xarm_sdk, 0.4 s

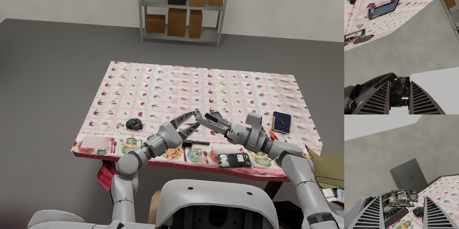R 637 -49 248, 43 90 2, 81 -38 -44, 81. L 643 -11 238, 72 -69 7, 58 65 49, 36. Camera -114 45 988, 71 4 -70, 9 -100 4
right.set_servo_cartesian([637.0, -48.6, 247.9, -87.5, -64.0, -28.0])
right.set_gripper_position(577)
left.set_servo_cartesian([643.3, -11.5, 238.2, 81.9, 60.3, 39.1])
left.set_gripper_position(259)

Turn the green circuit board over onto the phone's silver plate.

right.set_servo_cartesian([644.9, -40.0, 249.0, -88.2, -63.8, -28.1])
left.set_servo_cartesian([643.3, -11.3, 238.4, 81.8, 60.2, 39.0])
left.set_gripper_position(214)
